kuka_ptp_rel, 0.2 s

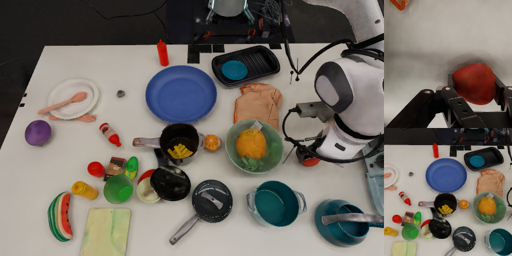R joints 7 61 11 -60 -10 120 12, 754 191 22, -1 1 -100, -9 100 1, 47. Camera 976 -170 661, -45 0 -89, 0 100 0

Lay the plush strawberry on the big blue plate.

PTP_REL {A1 -0.29, A2 -1.16, A3 0.24, A4 -0.69, A5 0.34, A6 -0.91, A7 -0.29}
GRIP(7.5)
